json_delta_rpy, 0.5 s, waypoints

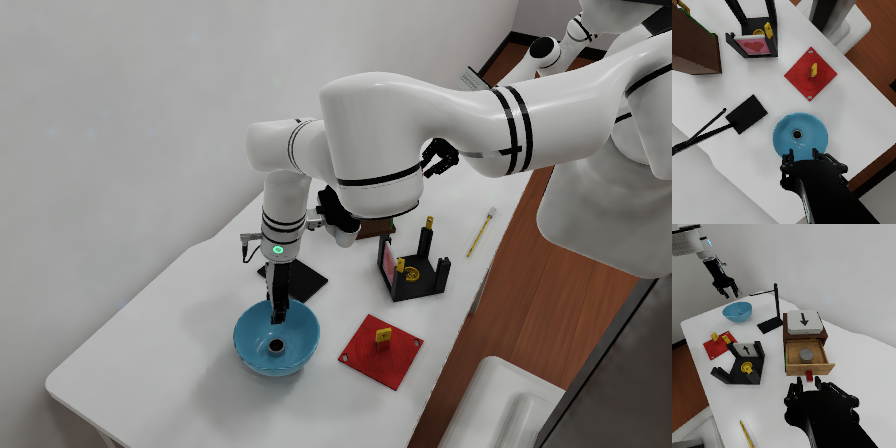R 339 -192 138, 47 52 -72, 74 -68 -1, 29. L 395 298 143, 15 2 -99, -70 70 -9, 43. Camera 53 686 799, 37 -63 -68, -85 -52 1

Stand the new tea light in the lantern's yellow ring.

{"right": {"position": {"x": 14.2, "y": 9.3, "z": 57.7}, "rotation": {"roll": -9.0, "pitch": 10.7, "yaw": 2.1}, "grip": 0.70}, "left": {"position": {"x": -0.5, "y": 0.8, "z": -0.6}, "rotation": {"roll": -0.2, "pitch": 0.4, "yaw": -0.4}, "grip": 0.71}}
